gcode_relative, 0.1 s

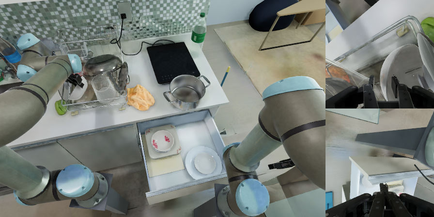R 174 -523 43, -2 53 -85, -38 78 50, 0. L 485 494 172, 13 -28 -95, 24 94 -24, 36. Camera -130 3 949, 55 3 -84, 8 -100 2

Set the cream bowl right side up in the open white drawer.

T1 G91 G1 X0.0 Y0.0 Z0.0 A0.0 B0.0 C0.0 S0.4
T2 G91 G1 X0.8 Y-1.0 Z-5.1 A0.0 B0.0 C0.0 S35.5
